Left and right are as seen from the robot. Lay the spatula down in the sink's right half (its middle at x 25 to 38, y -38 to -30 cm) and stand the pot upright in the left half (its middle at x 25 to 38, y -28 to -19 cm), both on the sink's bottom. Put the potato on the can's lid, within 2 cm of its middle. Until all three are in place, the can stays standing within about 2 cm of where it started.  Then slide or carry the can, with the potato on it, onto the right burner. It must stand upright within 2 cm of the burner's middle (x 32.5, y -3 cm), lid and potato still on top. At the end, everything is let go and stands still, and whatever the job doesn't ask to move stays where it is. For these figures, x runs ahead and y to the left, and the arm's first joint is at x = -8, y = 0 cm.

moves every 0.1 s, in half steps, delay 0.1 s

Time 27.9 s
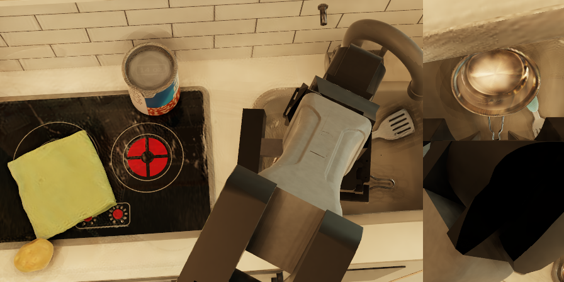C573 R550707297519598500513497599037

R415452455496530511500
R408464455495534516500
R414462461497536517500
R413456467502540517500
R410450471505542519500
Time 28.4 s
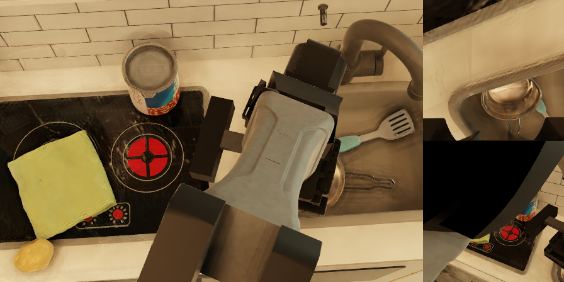C573 R534702291510599497530499595037

R422456475504538516500
R418458478506538517500
R413460479506540517500
R419462480506536517500
R414460484509538517528
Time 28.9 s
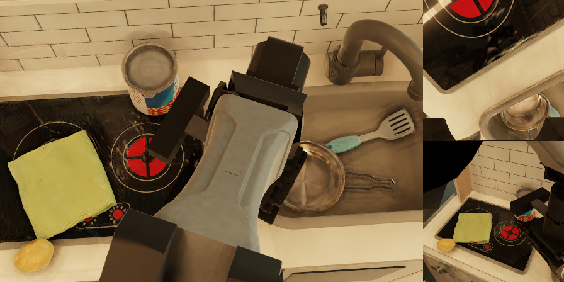C573 R519698288499600502550499586037

R412460483510540518528
R420462486510536515517
R420464495515538514500
R417464503520540514500
R426468503519536511500
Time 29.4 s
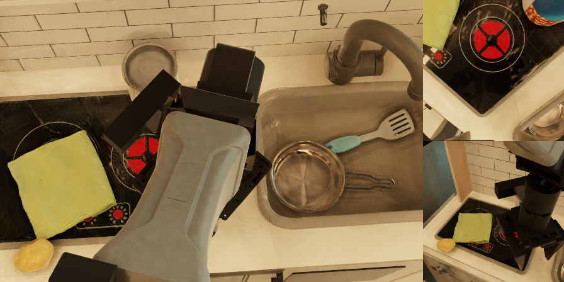C573 R503694283489599507567502574065

R424466507522536510500
R421468509523540511500
R430470508522536510500
R427470510524538510500
R424470511526542511500
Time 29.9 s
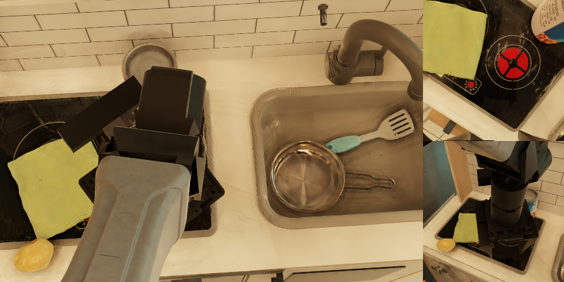C573 R488692280484597518580502559065

R436474511524536510500
R431472511527540509500
R430474512530546508500
R446476513525538505500
R446476513527542504500
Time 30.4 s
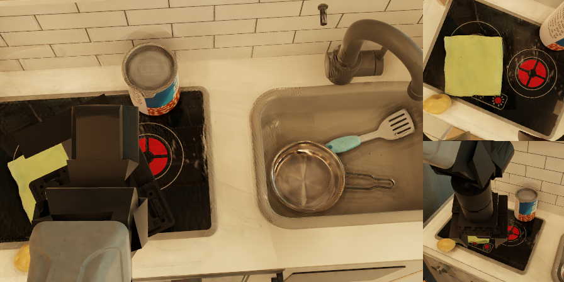C573 R472690276481593531590503543065

R447476515530548504500
R435478504533554503500
R429476502536556502500
R434480510537556503500
R439482513537554503500
